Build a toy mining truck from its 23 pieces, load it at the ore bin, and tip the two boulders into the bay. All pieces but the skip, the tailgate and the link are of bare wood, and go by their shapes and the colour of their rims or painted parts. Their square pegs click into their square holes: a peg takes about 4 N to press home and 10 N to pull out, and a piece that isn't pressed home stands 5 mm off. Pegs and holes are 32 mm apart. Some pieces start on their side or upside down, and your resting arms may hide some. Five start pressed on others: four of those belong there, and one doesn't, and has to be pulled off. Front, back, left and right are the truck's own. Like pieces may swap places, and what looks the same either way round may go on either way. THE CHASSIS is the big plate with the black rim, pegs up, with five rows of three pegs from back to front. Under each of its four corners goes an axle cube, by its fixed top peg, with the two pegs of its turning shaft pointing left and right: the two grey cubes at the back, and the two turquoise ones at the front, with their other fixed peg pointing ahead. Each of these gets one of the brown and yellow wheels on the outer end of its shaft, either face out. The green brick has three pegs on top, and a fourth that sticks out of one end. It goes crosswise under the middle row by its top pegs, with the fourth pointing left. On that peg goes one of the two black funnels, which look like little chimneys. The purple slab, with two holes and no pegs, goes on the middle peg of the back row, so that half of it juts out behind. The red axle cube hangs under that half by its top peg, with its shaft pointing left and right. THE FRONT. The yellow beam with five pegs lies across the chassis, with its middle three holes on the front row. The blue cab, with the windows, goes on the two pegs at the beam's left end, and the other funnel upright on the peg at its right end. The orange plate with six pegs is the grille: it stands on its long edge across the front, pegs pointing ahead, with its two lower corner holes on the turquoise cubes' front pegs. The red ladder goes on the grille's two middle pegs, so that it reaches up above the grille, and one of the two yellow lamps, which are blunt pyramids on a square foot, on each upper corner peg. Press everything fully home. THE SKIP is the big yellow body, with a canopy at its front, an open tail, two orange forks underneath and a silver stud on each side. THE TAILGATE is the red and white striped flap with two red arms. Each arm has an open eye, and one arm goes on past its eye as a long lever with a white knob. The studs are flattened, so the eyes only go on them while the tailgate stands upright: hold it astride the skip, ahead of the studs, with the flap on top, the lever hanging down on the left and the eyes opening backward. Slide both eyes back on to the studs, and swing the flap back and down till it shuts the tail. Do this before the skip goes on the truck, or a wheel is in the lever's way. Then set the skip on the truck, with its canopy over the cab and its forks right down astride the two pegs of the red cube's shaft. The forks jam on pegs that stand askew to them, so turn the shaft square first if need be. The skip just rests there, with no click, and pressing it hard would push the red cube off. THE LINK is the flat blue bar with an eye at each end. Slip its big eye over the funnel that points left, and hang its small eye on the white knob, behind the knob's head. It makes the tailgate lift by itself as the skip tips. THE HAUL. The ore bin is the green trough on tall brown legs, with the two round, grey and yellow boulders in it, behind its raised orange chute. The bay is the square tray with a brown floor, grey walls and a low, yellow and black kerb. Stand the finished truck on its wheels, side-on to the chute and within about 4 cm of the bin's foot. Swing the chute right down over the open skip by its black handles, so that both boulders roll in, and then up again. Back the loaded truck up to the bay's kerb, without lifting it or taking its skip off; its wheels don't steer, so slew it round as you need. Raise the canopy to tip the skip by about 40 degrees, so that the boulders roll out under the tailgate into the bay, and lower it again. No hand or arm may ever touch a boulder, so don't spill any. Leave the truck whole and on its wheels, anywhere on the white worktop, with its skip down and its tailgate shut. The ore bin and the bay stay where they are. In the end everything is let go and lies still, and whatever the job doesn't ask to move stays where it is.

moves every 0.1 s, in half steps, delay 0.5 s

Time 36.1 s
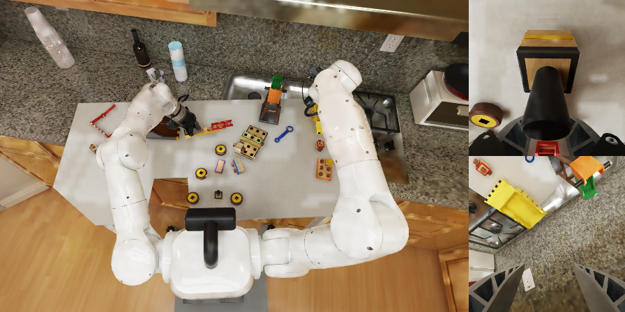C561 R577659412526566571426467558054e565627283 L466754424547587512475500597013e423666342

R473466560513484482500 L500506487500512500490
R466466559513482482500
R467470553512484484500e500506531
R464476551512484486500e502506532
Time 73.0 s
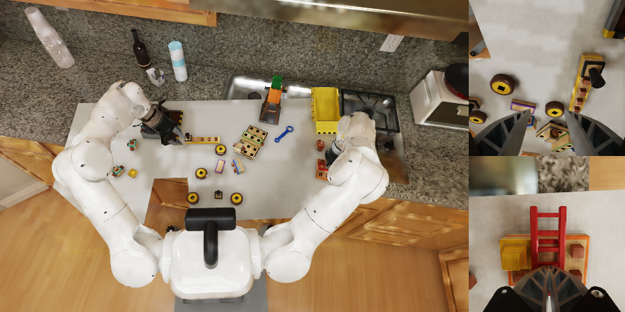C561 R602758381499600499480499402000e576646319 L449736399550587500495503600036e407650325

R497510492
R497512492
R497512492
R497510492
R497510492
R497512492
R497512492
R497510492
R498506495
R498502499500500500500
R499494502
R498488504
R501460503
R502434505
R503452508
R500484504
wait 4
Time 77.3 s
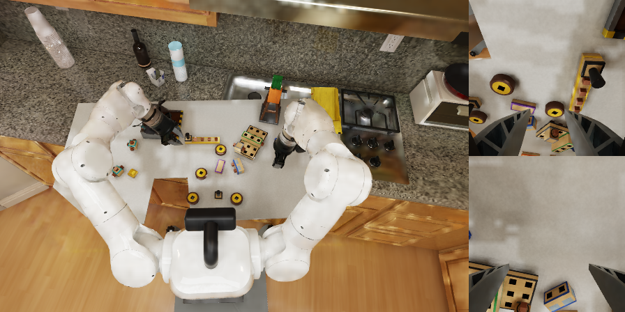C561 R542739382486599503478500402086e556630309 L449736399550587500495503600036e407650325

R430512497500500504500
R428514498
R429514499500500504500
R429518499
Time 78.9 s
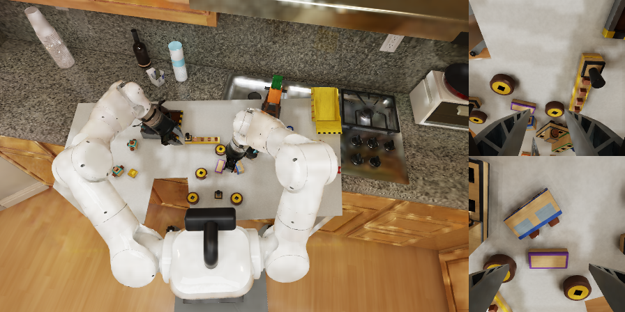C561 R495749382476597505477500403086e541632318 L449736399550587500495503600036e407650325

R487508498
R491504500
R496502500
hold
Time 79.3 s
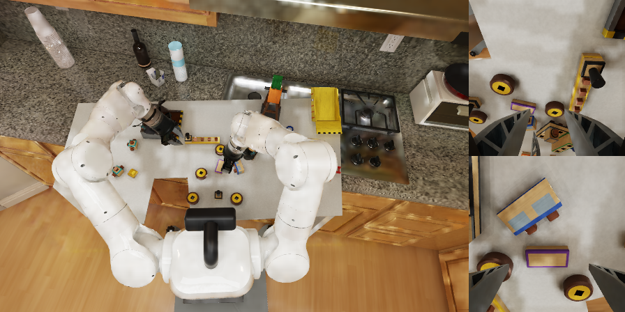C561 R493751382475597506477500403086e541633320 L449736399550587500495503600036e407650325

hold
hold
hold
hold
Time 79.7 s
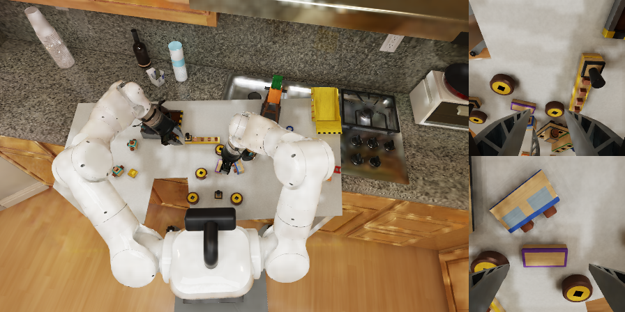C561 R491752381475597506477500403086e540633321 L449736399550587500495503600036e407650325

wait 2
R492506507
R484512514
R484526510
R488532505
R493528501
R495522502
R495518502
R496516500
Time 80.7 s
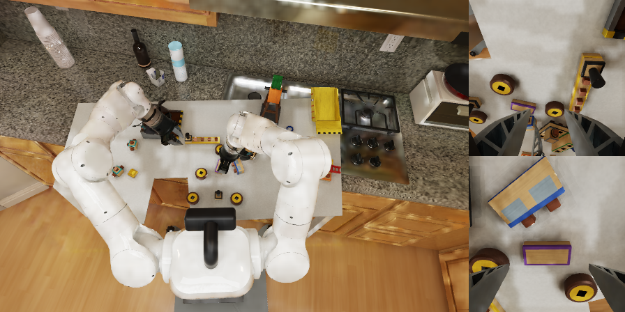C561 R489754383475597506477500403086e539635323 L449736399550587500495503600036e407650325

R495514502
R495514502
R496512500
R497510501
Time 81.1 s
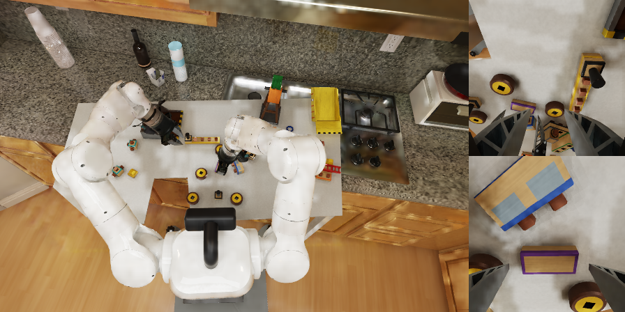C561 R488760384475597506477500403086e537637327 L449736399550587500495503600036e407650325

R497510501
R497506501
hold
R500498500502500501460
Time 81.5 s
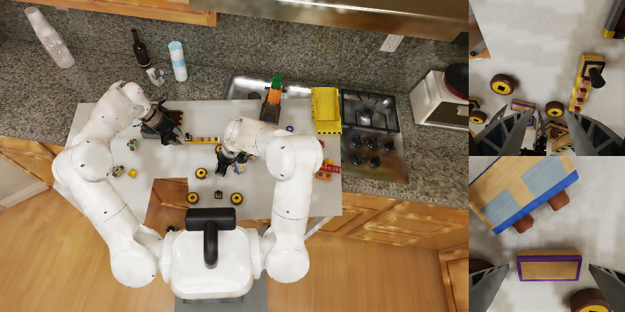C561 R487763384475597506477500403086e536639328 L449736399550587500495503600036e407650325

R500500500502500501460
R499500497500500500460
R500498500500500500460
R500498500500500500460
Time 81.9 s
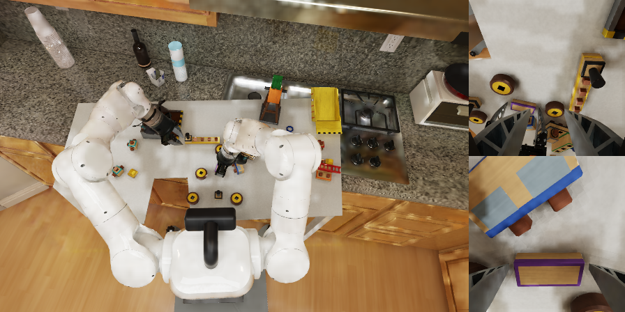C561 R487764384475597506477500403086e536640329 L449736399550587500495503600036e407650325

R502498501500500500460
hold
hold
hold
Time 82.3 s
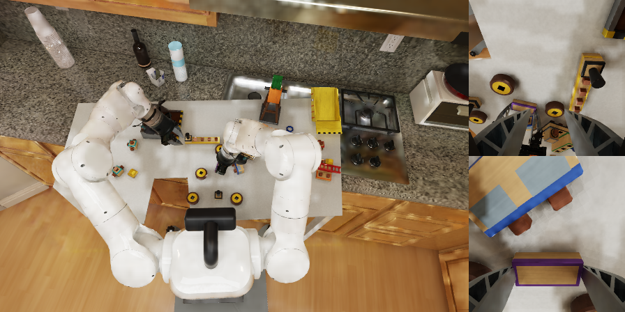C561 R486764384475597506477500403063e536640329 L449736399550587500495503600036e407650325

hold
R503454504
R504410506500502500490
R528404538504516502490
R552426557502530501490
R565456559500532500490
R557472552501528503490
R556482545499526502490
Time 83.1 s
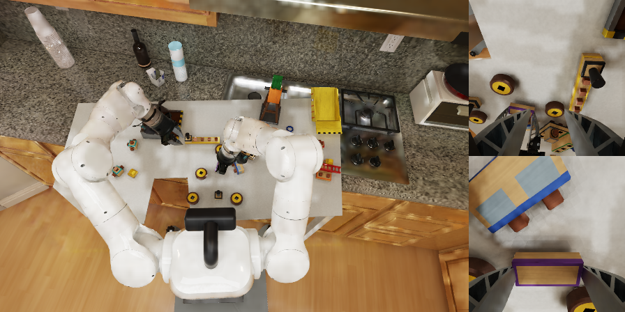C561 R487759383475597505477499403063e537638327 L449736399550587500495503600036e407650325

R557486542499526502490
R560492541499526502490e530510508
R564494538498526499490
R565494536498526499490
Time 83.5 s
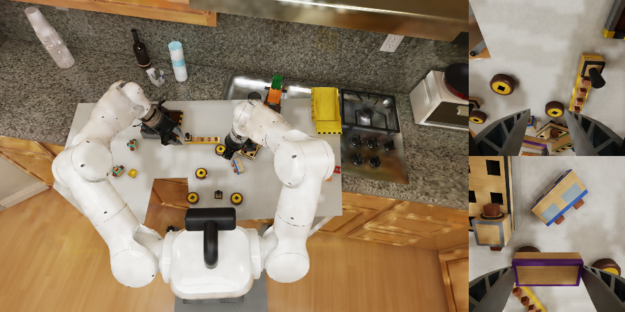C561 R496745393476596511460500408063e541634322 L449736399550587500495503600036e407650325

R565496536500526500490
R568498534500526500490
R541500520497516501490
R544500519497516501490
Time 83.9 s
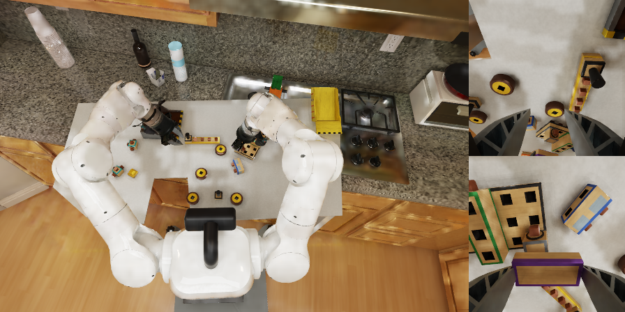C561 R508742402477596514443499418063e546635323 L449736399550587500495503600036e407650325

R558502522500522500490
R573500525500526500490
R544500515498516499490
R547502514498516499490
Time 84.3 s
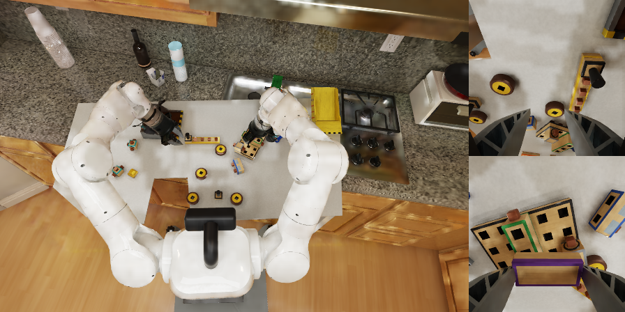C561 R521740408480596518430498428063e550636324 L449736399550587500495503600036e407650325

R559502516500520500490
R575502519500524500490
R546502511498514499490
R547502510498516499490
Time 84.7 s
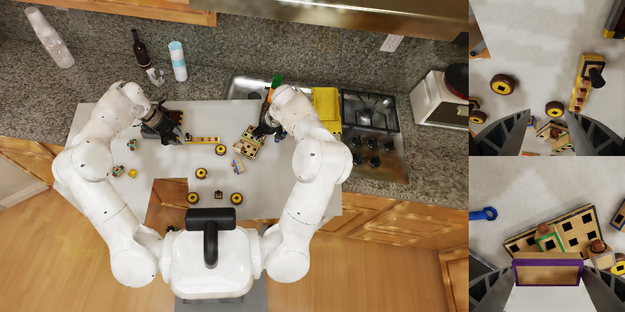C561 R532740412482596520421498439063e553638324 L449736399550587500495503600036e407650325

R560502509498520499490
R579502512500524500490
R547504508500514500490
R548504506498516499490e495504506
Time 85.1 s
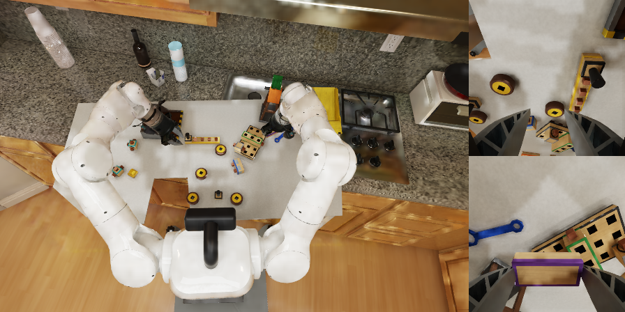C561 R543739416485596522414497450063e556639325 L449736399550587500495503600036e407650325

R560504505498520499490e494504508
R580502506499524497490
R550504502499514497490
R548504502501514498490
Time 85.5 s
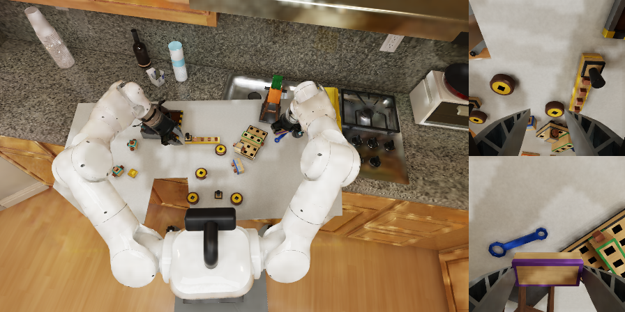C561 R553739417487596523408497460063e558640325 L449736399550587500495503600036e407650325

R561506499500518500490
R580506497498522499490e505510509
R549506500499514497490e489506513
R547508499499514497490
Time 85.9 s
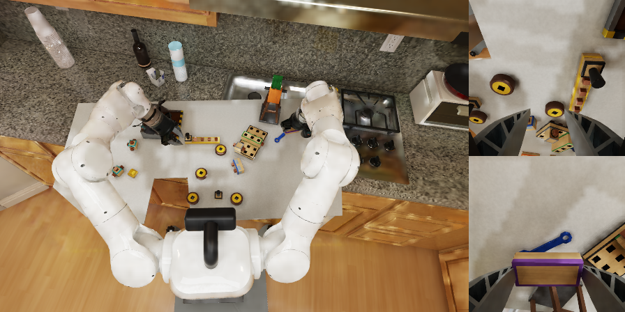C561 R565739419491597524404497474063e559642326 L449736399550587500495503600036e407650325

R560512496499518497490
R573514492499520497490
R547510494500514500490
R535516497500510500490e494510513
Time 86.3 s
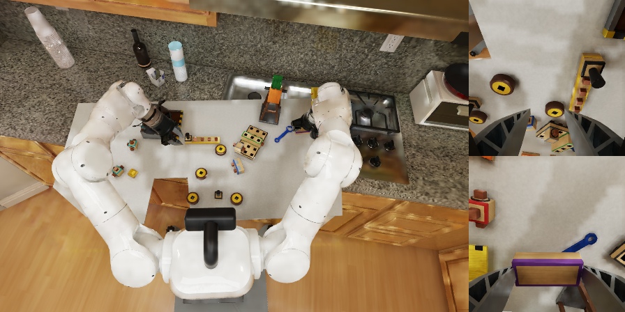C561 R577740418494597525401498486063e561643327 L449736399550587500495503600036e407650325

R529524496499508497490e489510517
R528526494499508497490
R522520495498506499490
R518520495
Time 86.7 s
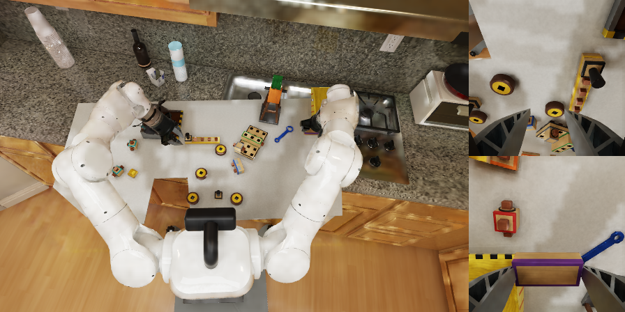C561 R587741418498597525400499496063e562644328 L449736399550587500495503600036e407650325

R515516496499504497490
R513514495e488504510
R512514495500504500490e488506512
R513514495
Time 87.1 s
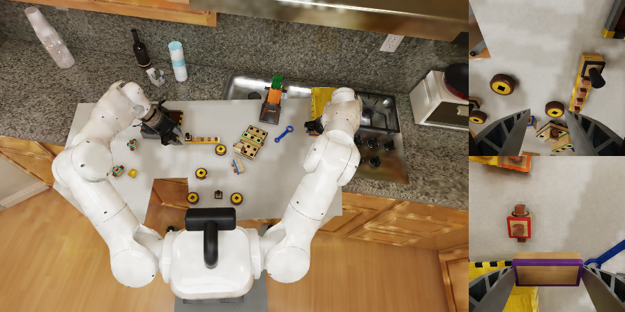C561 R593744418500597526400499503063e562646330 L449736399550587500495503600036e407650325

R512514495
R505508498
R503504499
R503504499
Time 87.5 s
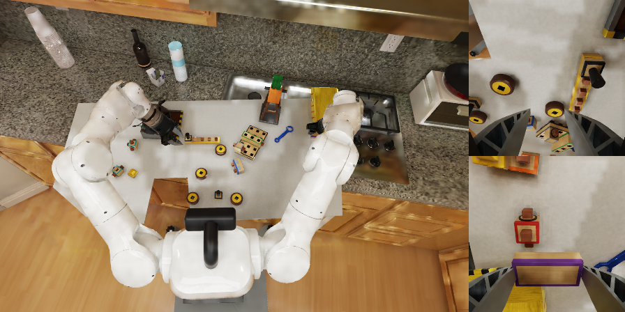C561 R596746417501597526400500505063e562647331 L449736399550587500495503600036e407650325

R503504499
R503504499
hold
hold
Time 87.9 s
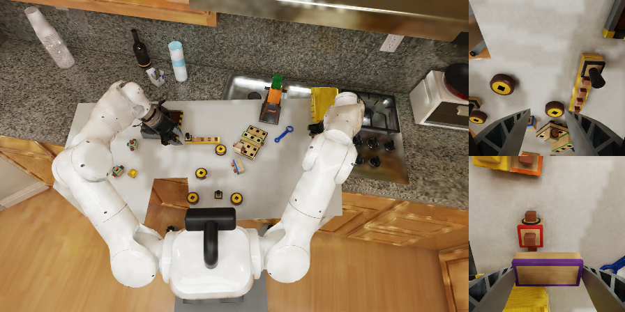C561 R598748417501597526400499506063e562648332 L449736399550587500495503600036e407650325

hold
R501506494
R503512490
R502514487500502500490
R501510489
R498510490
R500510491
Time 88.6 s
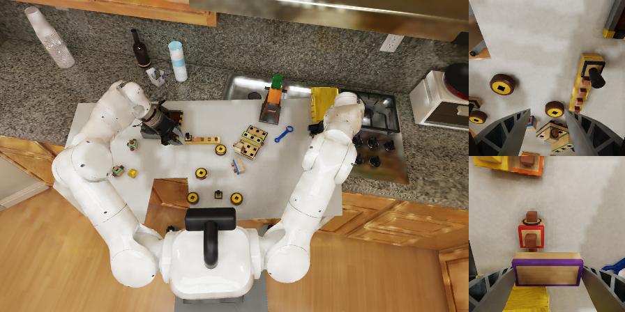C561 R598749417501597526400500506063e562648332 L449736399550587500495503600036e407650325

R502506492
R500502496e491498505
Re489500504
hold
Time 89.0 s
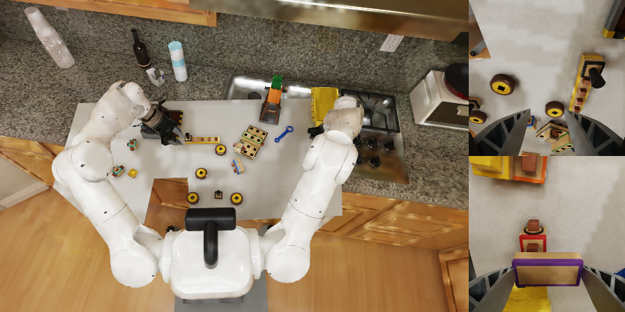C561 R598751415502597526400500507063e562648331 L449736399550587500495503600036e407650325

hold
hold
hold
R498500499
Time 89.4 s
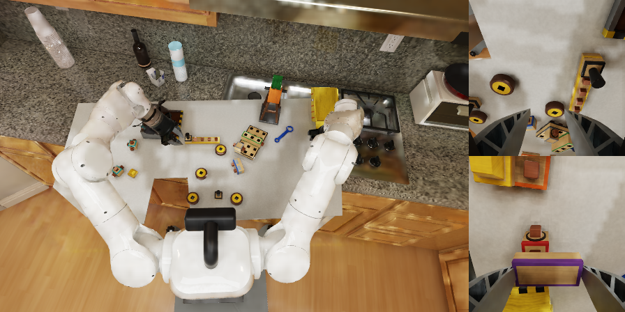C561 R599752413502597526400500507063e561648331 L449736399550587500495503600036e407650325

R499502497
R498504499
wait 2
R501502498
hold
R501502498
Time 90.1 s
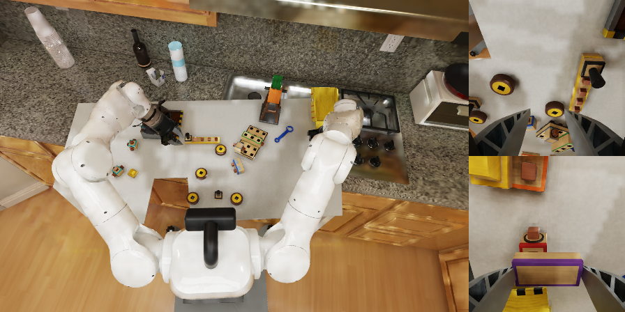C561 R598753413501597526400500507063e561647331 L449736399550587500495503600036e407650325

R502502501
hold
hold
R500500500e490502506
R498502499e490500506
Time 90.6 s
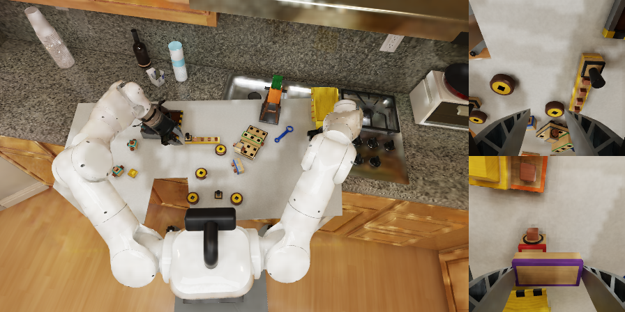C561 R598753413501597526400500507063e561647331 L449736399550587500495503600036e407650325

R500504496
R502504496
R502508501
R501514503
R500516500497502501490
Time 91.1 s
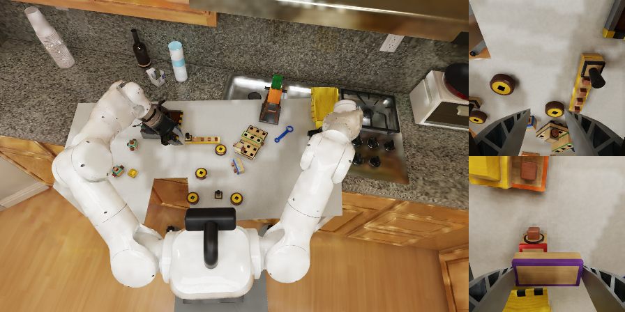C561 R598753413502597526400500507063e560648332 L449736399550587500495503600036e407650325

R499512497
R498514495
R499516493
R497516492497500501490
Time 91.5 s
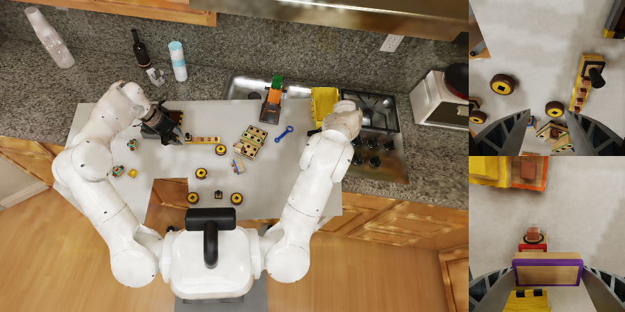C561 R599754413502597526400500507063e560648332 L449736399550587500495503600036e407650325

R498516490
R497514492
R497514492
R498510495
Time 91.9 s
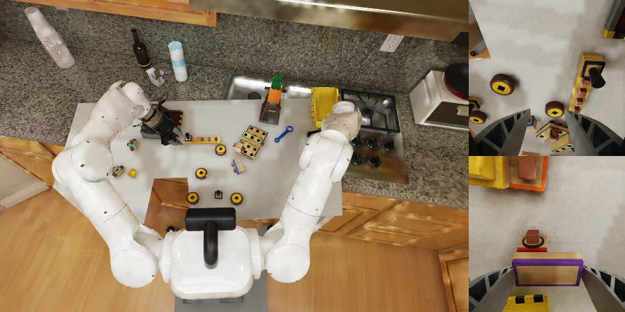C561 R599756413502597526400500507063e560649333 L449736399550587500495503600036e407650325

R498504499
R498502499
R499500502500498500490
hold
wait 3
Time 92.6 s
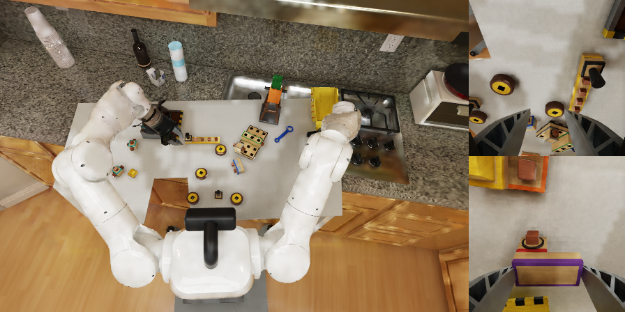C561 R599756413502597525400500508063e560649333 L449736399550587500495503600036e407650325

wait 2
R498502499500500500521
R498502499500500500521
R500502500500502500518
R500498500
hold
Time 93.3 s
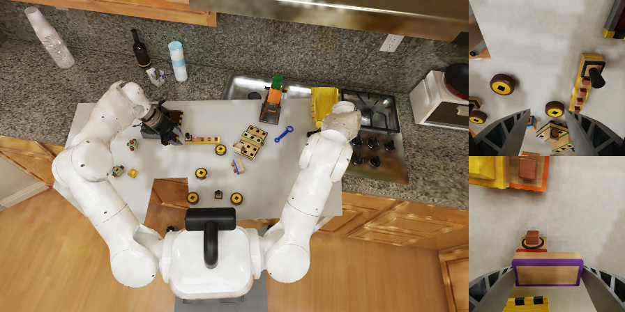C561 R599756413502597525400500507063e560649333 L449736399550587500495503600036e407650325

hold
hold
R489460499
R478424494
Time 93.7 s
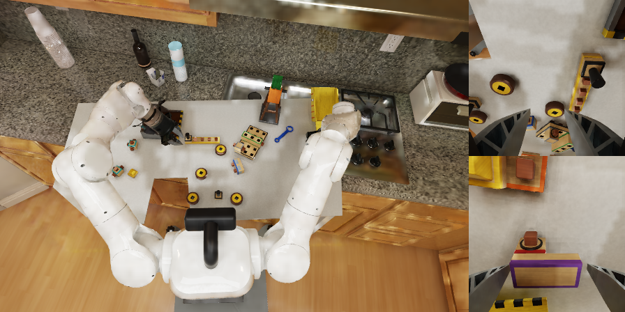C561 R598757413502597525400500507082e560649333 L449736399550587500495503600036e407650325

R457432501
R440466499
R428484498
R455490500
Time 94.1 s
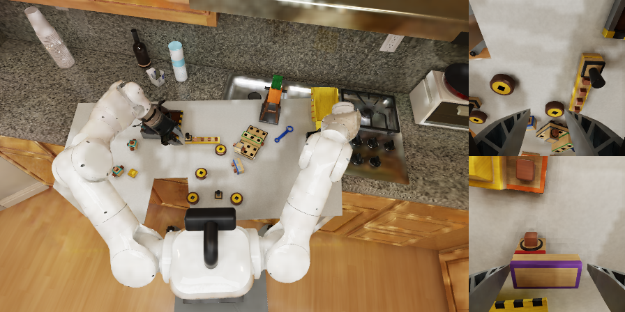C561 R598756413502597525400500508083e559649333 L449736399550587500495503600036e407650325

R459490489500498500474
R448486474500500500474
R432480471500500500485
R457490479
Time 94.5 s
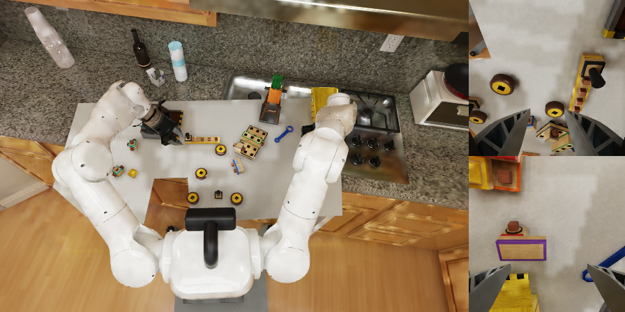C561 R589745413502597525400500508083e553642329 L449736399550587500495503600036e407650325

R458492477502502505500
R449488468502508510500
R438482463504508511500
R461492476502504505500
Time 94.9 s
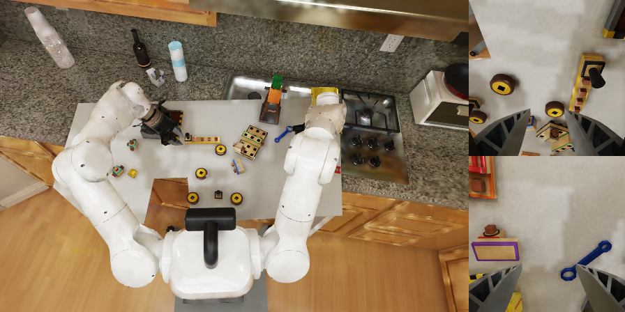C561 R578742410502597525400500508059e546637325 L449736399550587500495503600036e407650325

R460494473503506508500
R446492469504508515500
R436488462505508518500
R459494475502506510500
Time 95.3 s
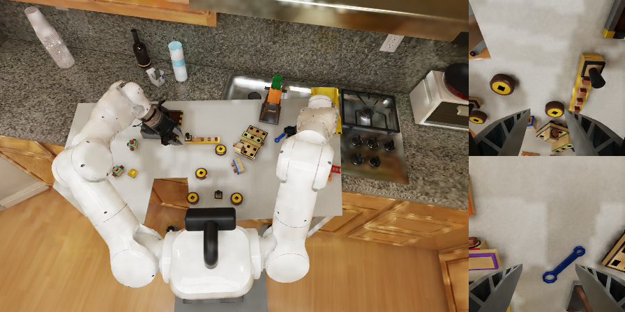C561 R568739405499596527401496511058e540632320 L449736399550587500495503600036e407650325

R456494476501506512500
R443492470503508517500
R435492464501510521500
R459496475500506513500
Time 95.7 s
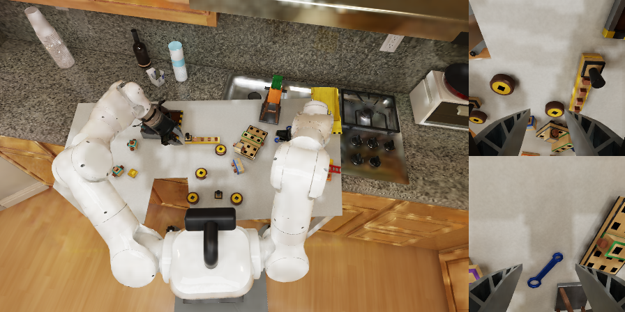C561 R558737399493595529402488516058e536629313 L449736399550587500495503600036e407650325

R456496476499506515500
R441494471497510519500
R434496467496512522500
R435498468496514522500
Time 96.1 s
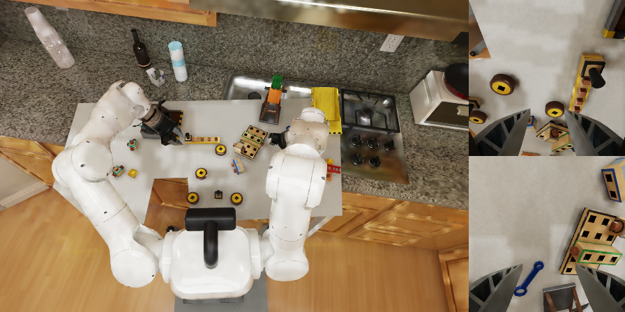C561 R548735394485594531405477521058e533626307 L449736399550587500495503600036e407650325

R434498467493516523500
R444498474492512521500e503494481
R445500475490514520500e509496487
R435500474489518523500
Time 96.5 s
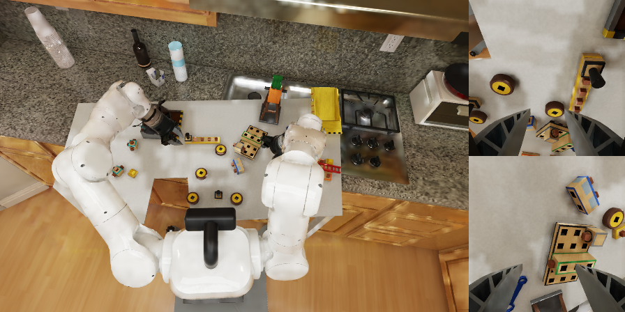C561 R537734388475591532410466527058e530624302 L449736399550587500495503600036e407650325

R451502478491512518500
R452502479489512517500e506498492
R440500477485520522500e507496490
R455500482490512515500
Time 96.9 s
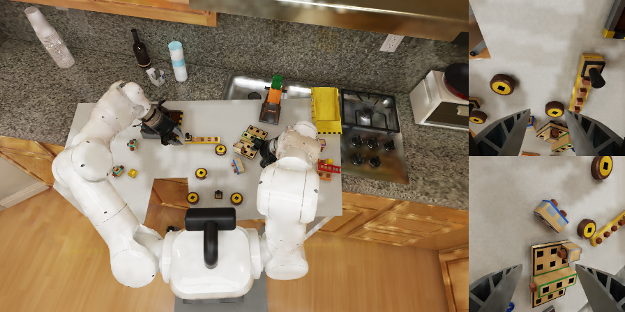C561 R525734383464588531420454538058e528624298 L449736399550587500495503600036e407650325

R459504484488512514500
R444504482486520520500e508498497
R435508477482524522500e521496495
R434504476480524523500
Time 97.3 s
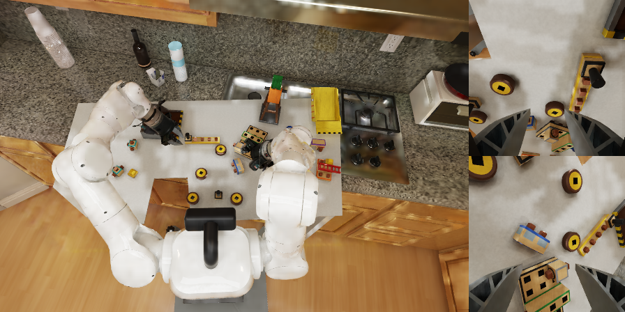C561 R514734379455584529433447551058e527623296 L449736399550587500495503600036e407650325

R435506482480524522500
R437508482480524522500e538498505
R440512482480524522500e557496510
R435508479480524523500
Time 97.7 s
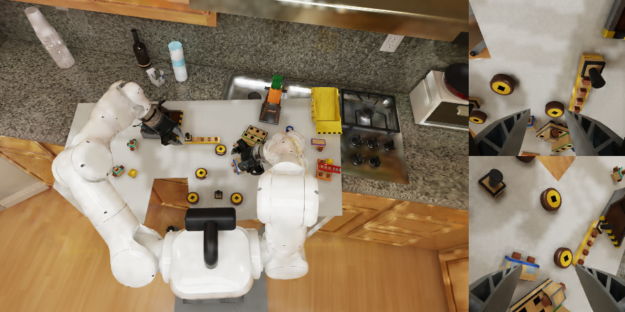C561 R503734376448581528448444564058e527623295 L449736399550587500495503600036e407650325

R436512480479524521500
R437512482479524521500
R436514484479524521500
R436514484480524522500e524508532
